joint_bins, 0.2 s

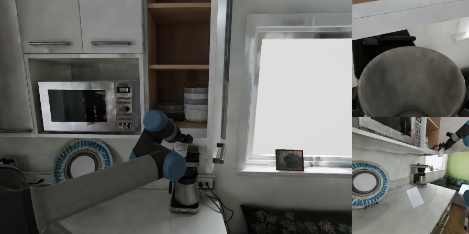R joints -234 -118 115 -142 -64 -17, 449 -203 520, 79 -34 -51, -39 -92 0, 72. Camera -419 -169 803, 98 -1 -19, -1 -100 0

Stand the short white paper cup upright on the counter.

135 150 142 90 120 135 216
